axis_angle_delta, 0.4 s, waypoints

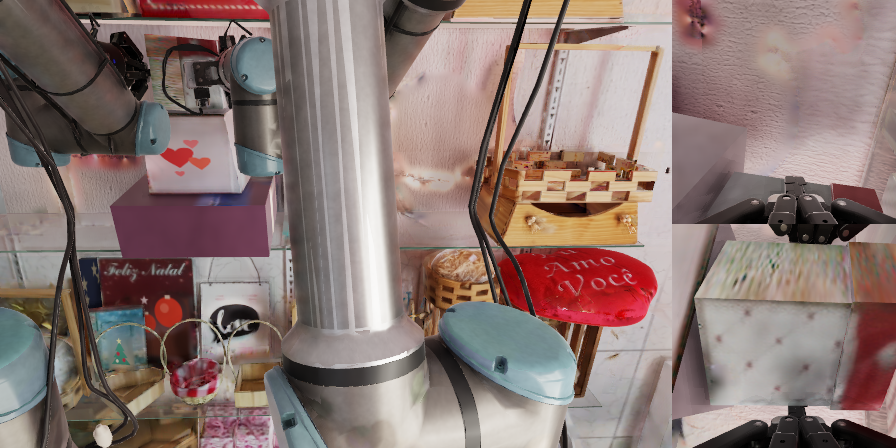R 633 106 340, 94 32 -12, 9 9 99, 0. L 625 246 339, 94 -30 -18, 22 9 97, 1. Camera -338 -59 421, 92 -5 -38, -5 -100 1

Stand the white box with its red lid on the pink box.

right position: 0.1 0.1 -0.5; rotation: 0.74 0.67 0.00 0.7; gripper: 0.0
left position: 0.4 -0.1 -0.5; rotation: 0.51 0.49 -0.71 0.8; gripper: 0.0
